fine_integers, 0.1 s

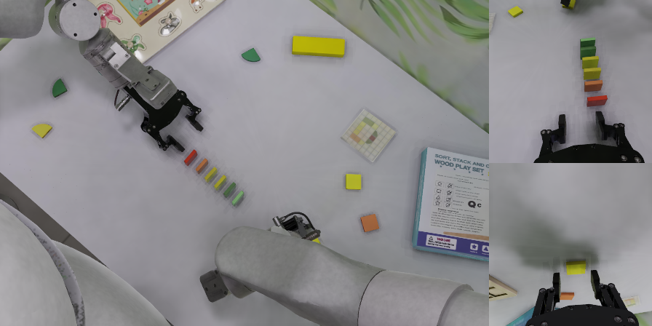R 304 -117 30, 35 -15 -93, 40 92 0, 40. L 315 156 22, -1 -78 -63, -100 2 0, 40. Camera 166 -95 1004, 17 14 -98, 63 -77 0
30354,-11744,3016,5623,27015,-1109,3966,31500,15577,2249,16734,-17014,8022,3952

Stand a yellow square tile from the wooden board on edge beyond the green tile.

30101,-11485,2306,5757,27092,-1066,3994,31482,15591,2237,16749,-17019,8024,3956
